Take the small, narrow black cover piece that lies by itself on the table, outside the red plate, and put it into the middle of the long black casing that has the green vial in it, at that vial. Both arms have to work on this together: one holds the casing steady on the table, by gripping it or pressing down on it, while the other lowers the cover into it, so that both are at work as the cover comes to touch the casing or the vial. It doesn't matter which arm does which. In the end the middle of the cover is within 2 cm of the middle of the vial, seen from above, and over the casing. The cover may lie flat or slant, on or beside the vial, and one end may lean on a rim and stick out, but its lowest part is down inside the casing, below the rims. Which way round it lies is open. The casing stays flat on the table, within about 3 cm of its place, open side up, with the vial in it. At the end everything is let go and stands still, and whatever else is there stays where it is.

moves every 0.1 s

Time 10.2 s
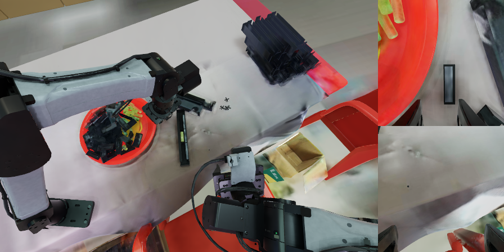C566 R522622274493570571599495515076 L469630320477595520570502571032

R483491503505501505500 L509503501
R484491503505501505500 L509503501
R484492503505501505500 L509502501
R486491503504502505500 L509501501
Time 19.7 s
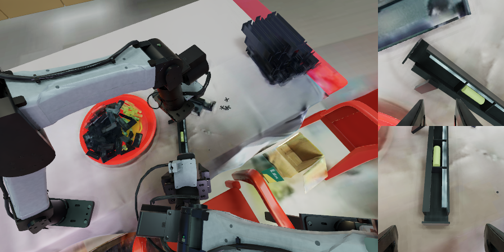C566 R490627273492566574599498512076 L485625314502600504570501429027

R500496501 L491505505499530499500
R500496501 L491505504499530499500
R500496501 L491506503499531499500
R500497501 L491506502499531499500
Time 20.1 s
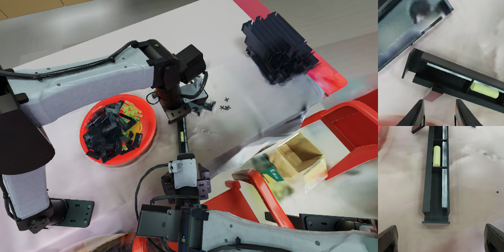C566 R490627273492566574599498512076 L485627315505600503543501410027

R500497501 L492505501499530499500
R501497501 L492505501498529499500
R501497501 L492505501498527499500
R501497501 L492505501498522499500
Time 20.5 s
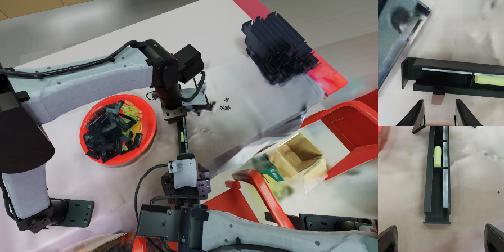C566 R490627273492566574599499512076 L485627315506600501518500402027

R501497501 L492506501498518499500
R501497501 L492507500498512500500
R501497501 L492507500498507500500
R501497500 L492507500498504500500
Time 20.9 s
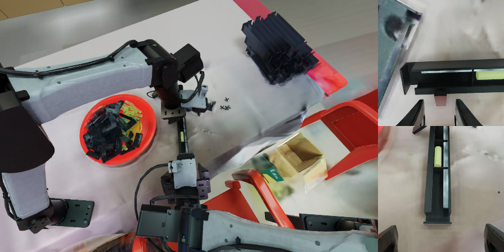C566 R489626273491566574599499512076 L485627315507600501506501400027

R501497500 L492506500498502500500
R501498500 L491506499
L491505499
L491504500
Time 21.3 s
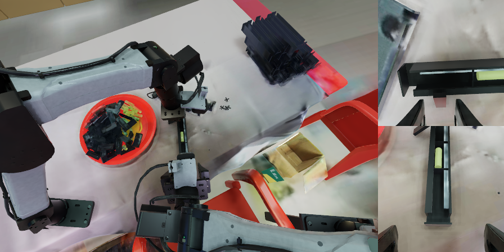C566 R489626273491566574599500512076 L485628315507600501504501400027

L492503500
L493502500
L493502500
R501502500 L492502500
R501502500 L492503500
L493503500
L492502500
L492502500
L493502501
L493502501
L493502501
L493502501
L493502501
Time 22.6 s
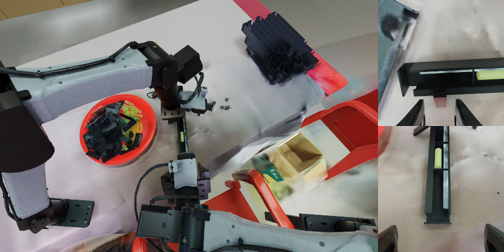C566 R490626273491566574599500512076 L484629315507600500504500400027

L493502500
L495501499
L498499499
L500497500
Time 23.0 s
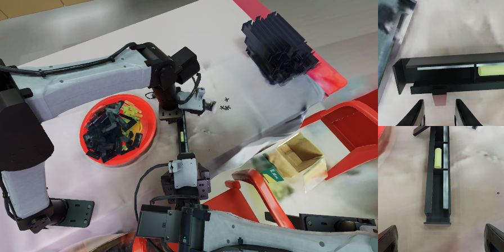C566 R490626273491566574599500512076 L483630314506600499504498400027

L500496500
L500496500
L500496500
L500500501
L500503501
L500503501
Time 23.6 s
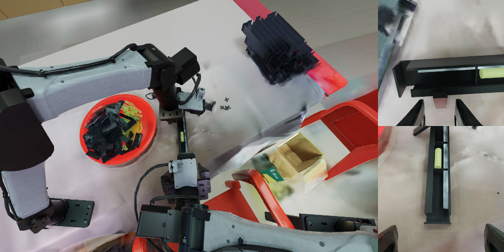C566 R490626273491566574599500512076 L483631315507600499504499400027

L499504500
L500506501
L499506500
L499506500
